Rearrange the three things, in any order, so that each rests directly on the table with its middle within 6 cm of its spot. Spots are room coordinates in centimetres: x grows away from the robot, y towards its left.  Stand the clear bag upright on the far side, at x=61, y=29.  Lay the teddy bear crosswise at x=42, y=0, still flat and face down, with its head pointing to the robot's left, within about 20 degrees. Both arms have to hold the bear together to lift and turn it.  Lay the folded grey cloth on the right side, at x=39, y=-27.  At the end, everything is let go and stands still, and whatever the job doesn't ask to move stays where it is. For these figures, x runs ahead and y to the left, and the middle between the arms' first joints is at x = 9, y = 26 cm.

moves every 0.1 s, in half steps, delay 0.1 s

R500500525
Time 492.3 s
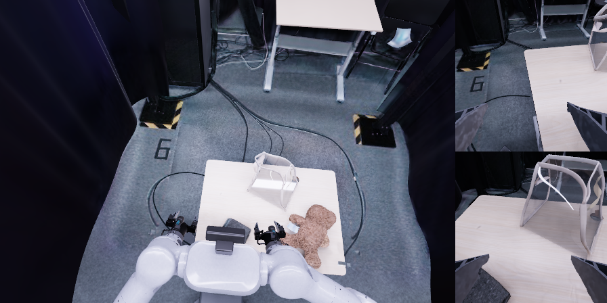C561 R558838336492556582600502508082e615760244 L463839345519557580597501477082e419767230

R498498553498500501500
R499492597496502501492
R498488625496502501492
R498480645497502503488
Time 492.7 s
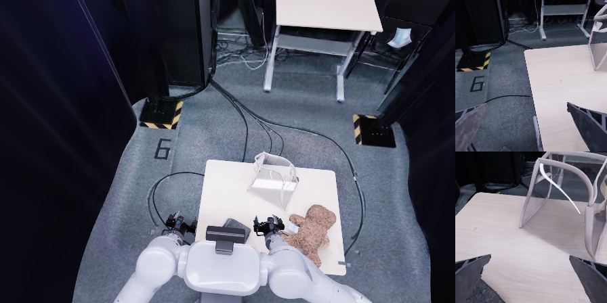C561 R558840348492561579600502508077e613767247 L463839345519557580597501477082e419767230

R496482652495502504492
R497480656493502504488
R493478656491502505492
R493476656491504505490
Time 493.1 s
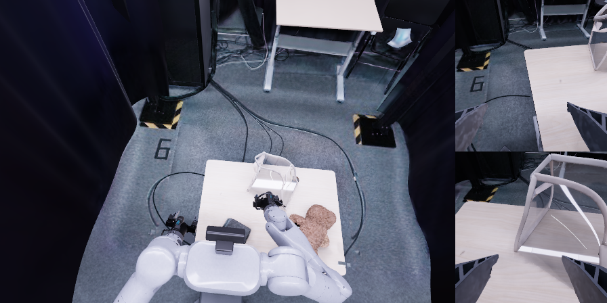C561 R558839376492568573600504507062e604783263 L463839345519557580597501477082e419767230

R490478654489504506493
R491480637489502506493
R491480623491500505500
R494486586492500502500
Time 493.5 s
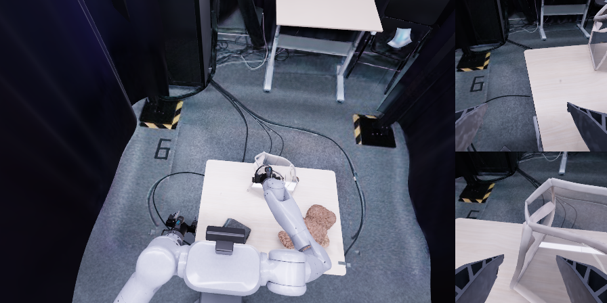C561 R557837403491574566600507505052e595790287 L463839345519557580597501477082e419767230

R495488556494502502500e491478564
R493494525e504484532
R504496511
hold
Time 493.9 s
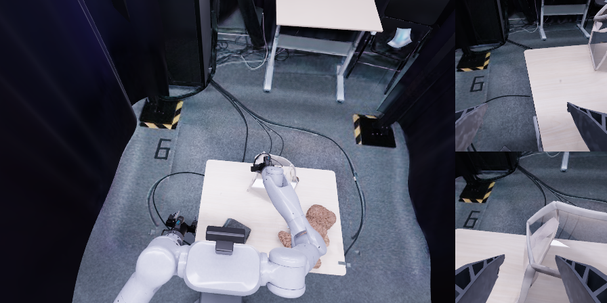C561 R556836412490576564600509505051e592787298 L463839345519557580597501477082e419767230

hold
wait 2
R498516513
R492534528502498499500
R487546538
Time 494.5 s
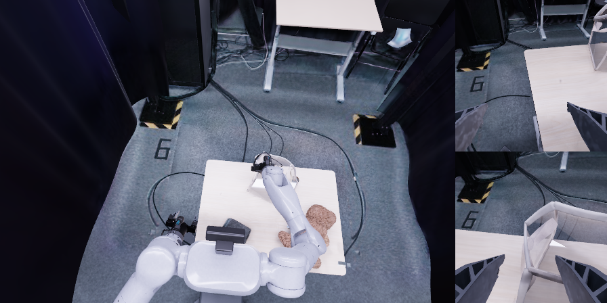C561 R556838414491576564600508505051e591787300 L463839345519557580597501477082e419767230

R486550542500496500500
R486536534498496501460e481488538
R491524524498498501460
R494508514500500500465
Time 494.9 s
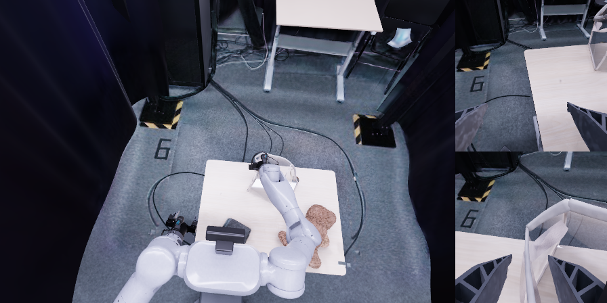C561 R554847421489576564599508507026e587786306 L463839345519557580597501477082e419767230

R497504503500500500484
hold
hold
hold
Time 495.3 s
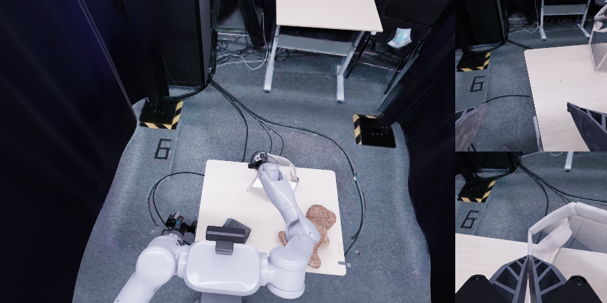C561 R553847422489576564599509507000e586785308 L463839345519557580597501477082e419767230

R494486500
R487472500
R485464500
R487466500
R492480501
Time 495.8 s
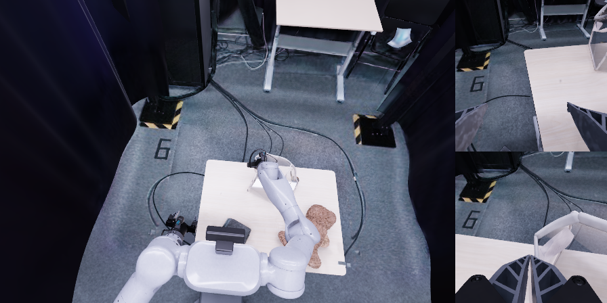C561 R551843422489576564599508507000e586785308 L463839345519557580597501477082e419767230

R498492501
hold
hold
R503498497489500499540
R508500493479500498540
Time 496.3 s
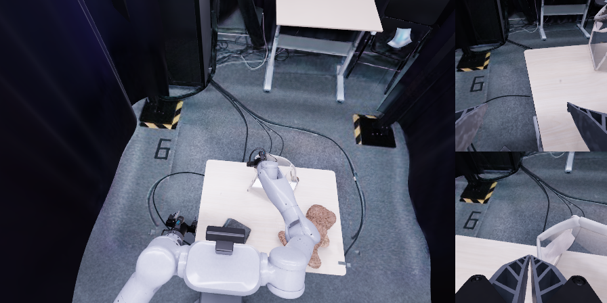C561 R551842422489578562599508507006e586785309 L463839345519557580597501477082e419767230

R510492499477500499529
R510492499477500499509
R509502501479500498500e497464543
R506510505479500498500e494456548
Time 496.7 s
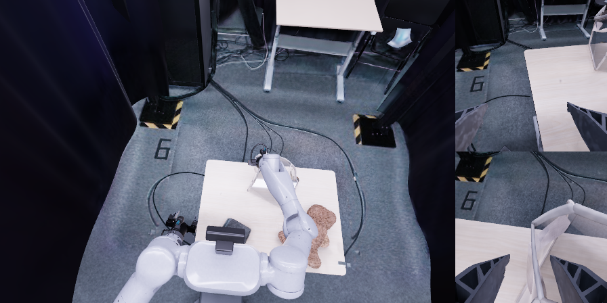C561 R552842419489588547599509506040e583781314 L463839345519557580597501477082e419767230

R512526517488500495500
R502536527
R493538517499500498460
R494526513500500500460
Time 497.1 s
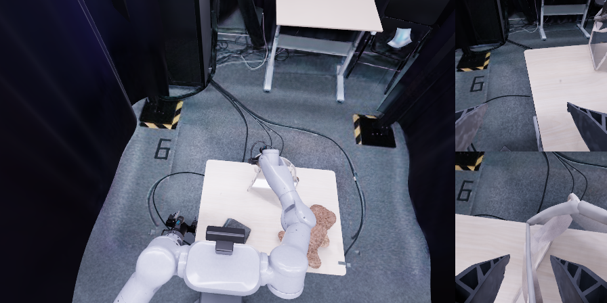C561 R554849422490591541600508505033e581776321 L463839345519557580597501477082e419767230

R494510508500500500476e496486514
Re502488508
R504502499
R506502500
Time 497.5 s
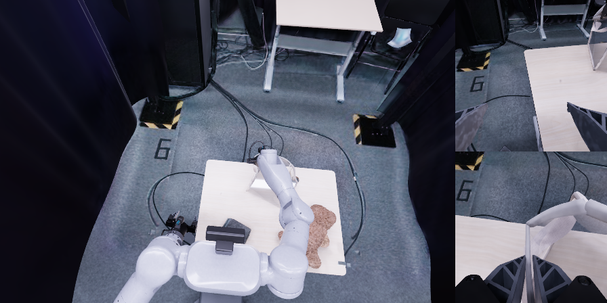C561 R552851424490591541599508505005e579774324 L463839345519557580597501477082e419767230

R504502501
R504502499
hold
hold
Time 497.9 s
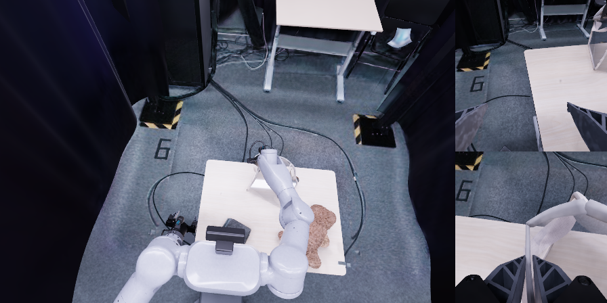C561 R553851424490591541600508505005e579774324 L463839345519557580597501477082e419767230

R492480496
R486458494
R477446499
R479446500
R485468500e516486503
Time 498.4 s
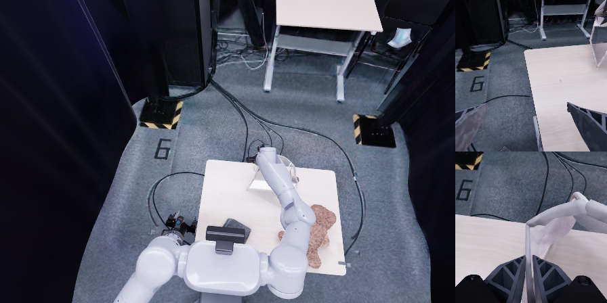C561 R550843422492591540600507505005e581774323 L463839345519557580597501477082e419767230

R493486504e512486505
R506492505
R499492504
R497494505
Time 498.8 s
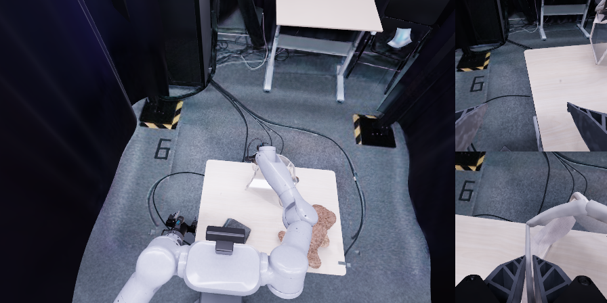C561 R550842422491591540600507505005e582773323 L463839345519557580597501477082e419767230

R497494503
R497496503
R497496503
hold
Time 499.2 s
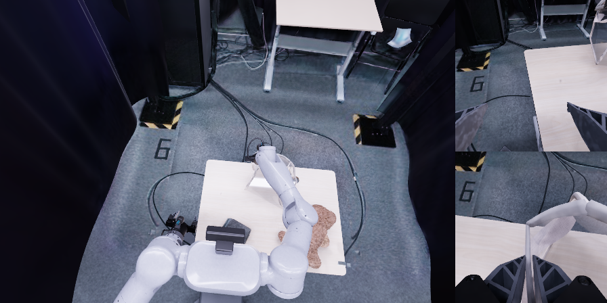C561 R549841422491591540600508505005e582773323 L463839345519557580597501477082e419767230

hold
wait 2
R479500492500492500497
R456500487500484500497
R423502476500472500497
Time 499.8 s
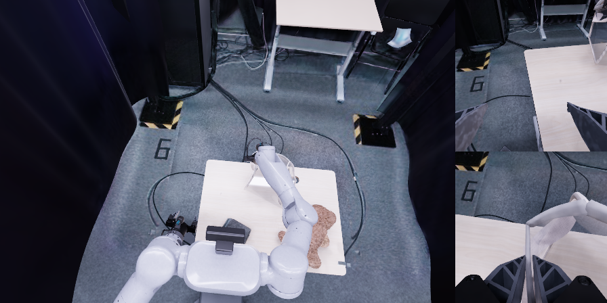C561 R547841422489591540599508508005e582772323 L463839345519557580597501477082e419767230

R402502470500464500497e497480516
R391498468500460500497e493472523
R397494472501460497497
R394496471502460499497
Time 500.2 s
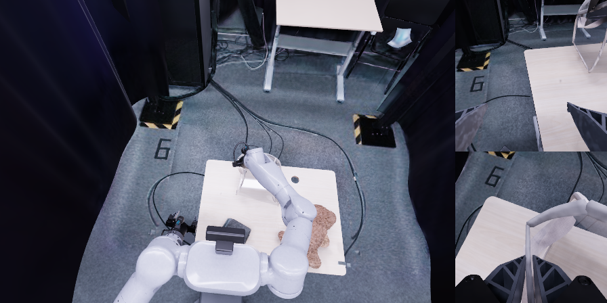C561 R527841416479591536594509533005e580770326 L463839345519557580597501477082e419767230

R387498467500460500497
R388498466499460498496e458468532
R389498468501460497497e451462537
R395496473503460497497
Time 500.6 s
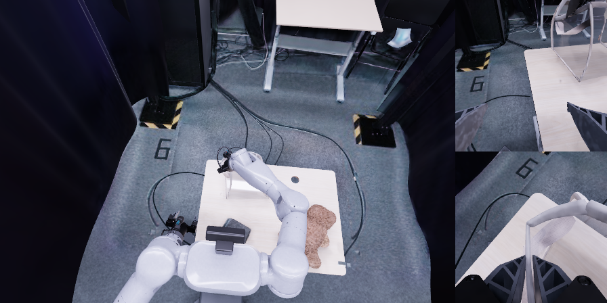C561 R504841409469591528581509558005e573765331 L463839345519557580597501477082e419767230

R393496473502462499497
R415510477500470500497
R438524484501478497497
R472536492501490497497
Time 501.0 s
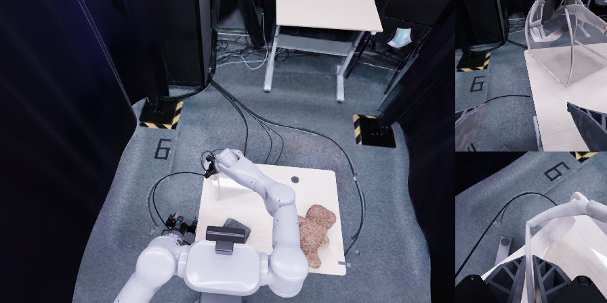C561 R486842403463591521564509576005e561761336 L463839345519557580597501477082e419767230

R488540495
R501536497e481502500
R501528496e484498501
R503512501501498497539
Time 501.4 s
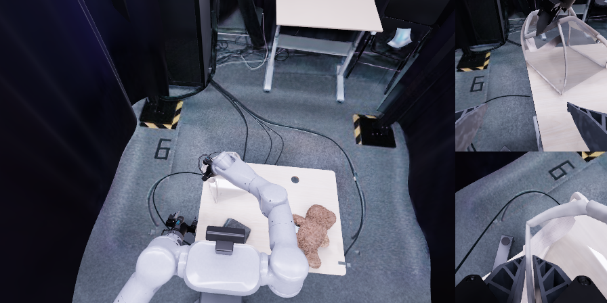C561 R483849403463591520563509578005e555762335 L463839345519557580597501477082e419767230

R503506501499500498539
R502504499500500500527
R501504497500500500507
R501504497
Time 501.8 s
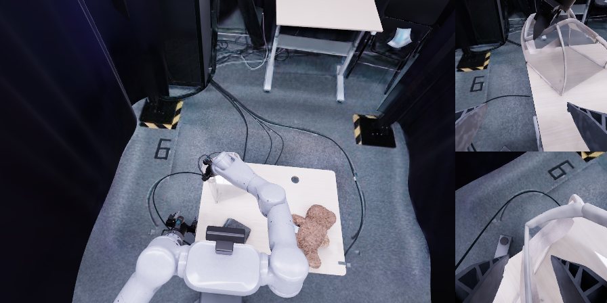C561 R483850403463591520562508578042e554761336 L463839345519557580597501477082e419767230

R501504497
R501504497
hold
hold
hold
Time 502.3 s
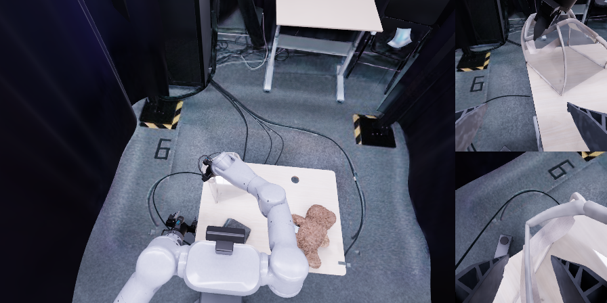C561 R483850403463591520562508578042e555761336 L463839345519557580597501477082e419767230

hold
R511476494
R520452490
R534420493501502502500
R544404492501506504500
R558408511499530517508
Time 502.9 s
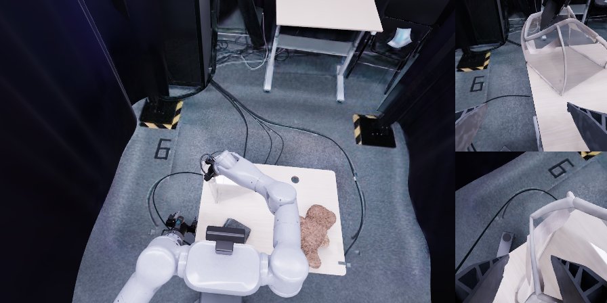C561 R487840400464591519563509577042e566759336 L463839345519557580597501477082e419767230

R572420528495552529508e602500470
R586444519484562530509e595504461 L504502499494504502500
R592452513480560529505 L506502500489508504500
R592462500474558529507 L513496502485512507500
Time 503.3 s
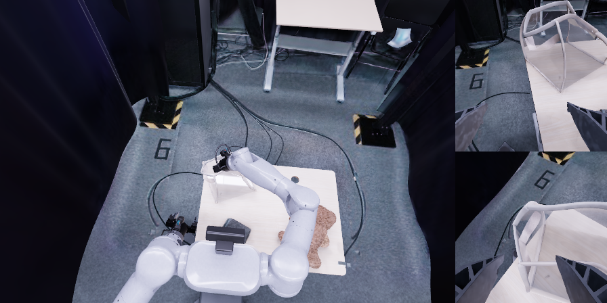C561 R501825403455585527583528548053e584758330 L463840344520560578597501475082e418768231

R596472491469558527505 L518496503483514507500
R597480482466558525506 L522496503482516508500
R599486475464556524500 L523498505478518511500
R604494465462554520506 L529498505476520512495
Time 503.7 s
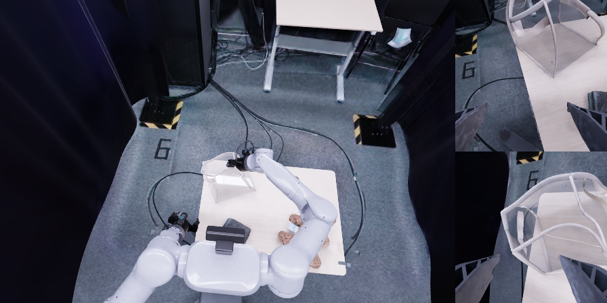C561 R521819399449582526584554495061e600760318 L467841343523574563593503463082e414772239

R607498460461554517500 L529496505475522512495
R608504451459556515505 L529496505475522514495
R607506447459556515500 L530494509476522516500
R608514438457556511505 L532496509476522516500e409478689
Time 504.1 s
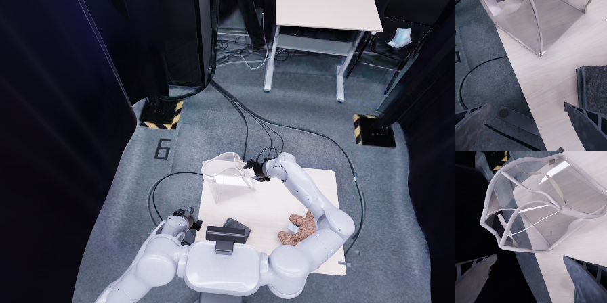C561 R538819390448582522568556452067e610758307 L472842343523586545588502452076e411778252

R610518431457556510500e542496421 L518502505474528525500e413450721
R610524423456556508505e522544403 L511506503470530531495e445438730
R607532413456556506500 L504506505471530534495e480436720
R600542399456560506505 L501504510474528536500e511436704
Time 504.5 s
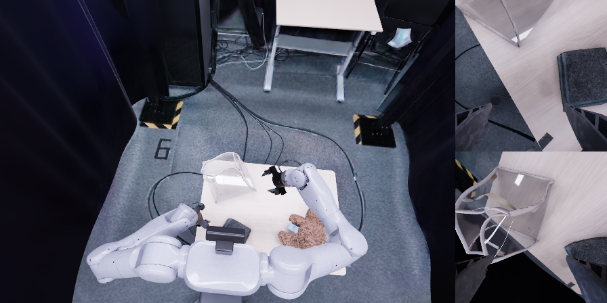C561 R560821377450585517538539416073e617760291 L480842341521595525579499439072e401773285

R596550394457558503500 L504502513474528538500e537434694
R591550391460556498505 L507500517474528538500e559430685
R587550392463556495500 L512498519476530537500e579426674
R584552387465554490500e500494408 L516498522480528536494e595420654
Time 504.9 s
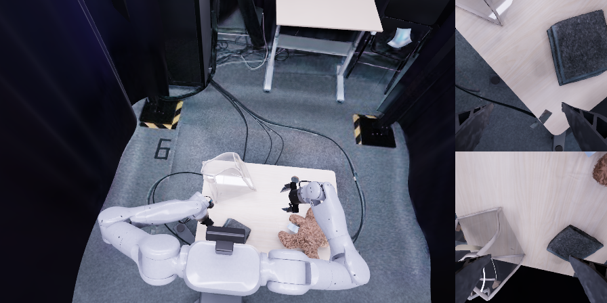C561 R579829357456589512497512401079e618767271 L482844339504600503568499426071e407764316

R581554386467552488500e494492409 L519498526485526532494
R576556383470552486500 L522500516486524530495
R574556384474554483500 L523500512486524530500
R574558382477554480500e454518403 L521500512488524527500e660390575
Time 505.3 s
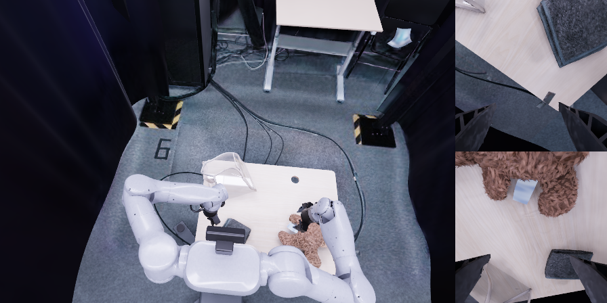C561 R597839336469595508458493409080e616766254 L487844339482598489554500416064e429748341

R569558381481552479500e442528405 L518500515490522528500e679384548
R558558385488554481500 L510500520494520527500
R562556384488554476500 L510500518495518523500
R554552393491548478500 L507500515495514518500e636448480
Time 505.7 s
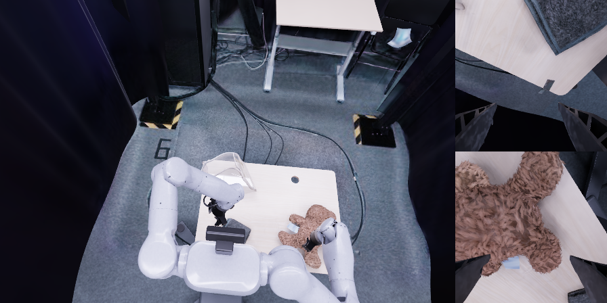C561 R612851313488599504426494433080e606768236 L491845339464591482542498409064e461730350

R547546405493542479500 L505500515499512515500e613464472
R532532435496530487500e444522461 L502500514501510510500
R518520458498518492500e455522479 L501500510501508508500
R508508485501510497500 L499500504e532494488
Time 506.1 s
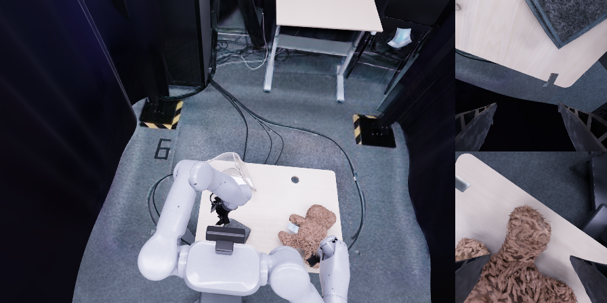C561 R621859296502600501411502455080e596771226 L492845340454587482535499406064e481723346

R505502496 L500498506
R505500503 L499500504
R504500501
R504498501
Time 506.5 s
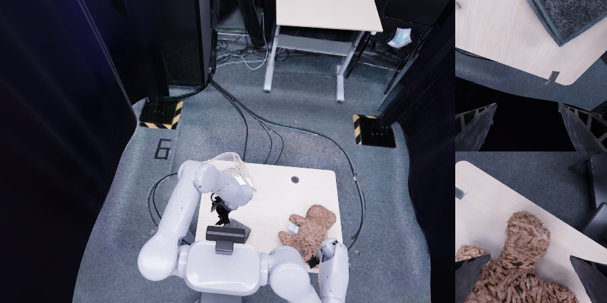C561 R621859296502600501410503456080e594772225 L492845341453586483534500406064e484723345

R503498501
R503500501
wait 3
R503520501
R503538501
R501554502
R503560503499500498500
R501562504
